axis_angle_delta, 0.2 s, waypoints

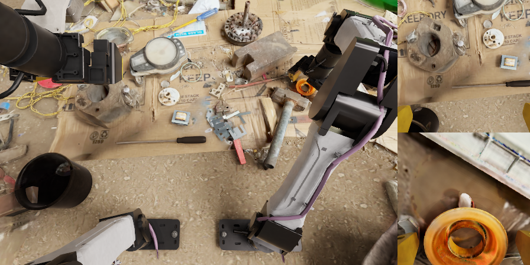R 439 -351 14, 7 -8 -99, -77 -64 0, 86. L 270 197 302, 45 1 -89, -1 -100 -2, 94. Camera 38 -9 573, 39 2 -92, 1 -100 -2

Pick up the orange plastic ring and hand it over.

right position: -0.1 0.1 0.0; rotation: 0.02 0.28 0.96 0.2; gripper: 8.0
left gripper: 8.9
